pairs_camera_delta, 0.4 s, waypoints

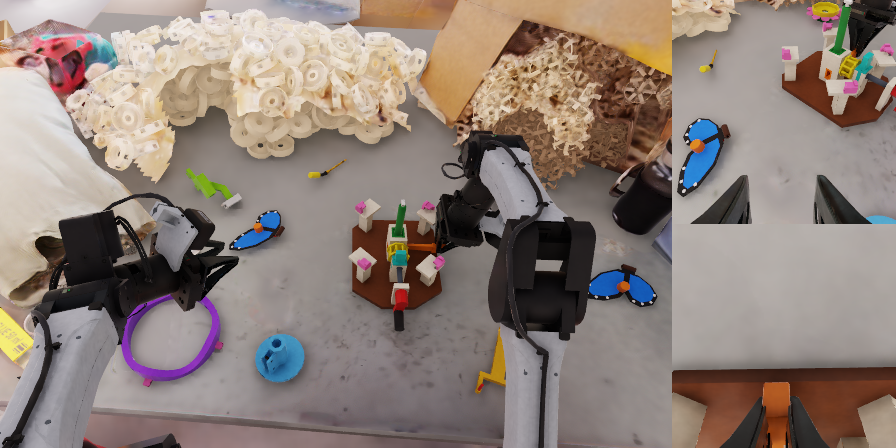R 205 41 881, -25 61 75, -1 78 -63, 11. L -170 46 680, 66 -23 71, 68 57 -45, 34. Camera 752, 0 -62 -78

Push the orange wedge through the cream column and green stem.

R: position x=-27 y=+0 z=-1 rotation rx=-0.5 ry=-0.9 rz=+0.4 grip=-6 | L: position x=+0 y=+0 z=+0 grip=+1
